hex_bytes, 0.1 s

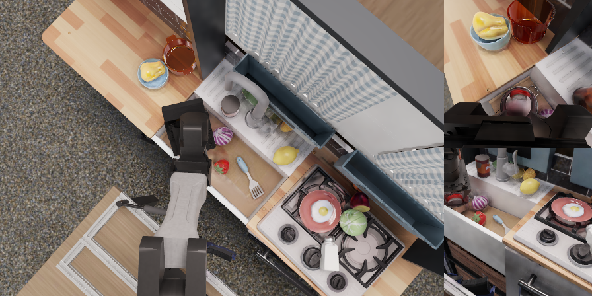R -80 921 104, -16 81 57, 97 3 24, 54. Camera 879, 0 100 8, 100 0 0

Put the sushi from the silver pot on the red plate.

80E8048398028057EE487
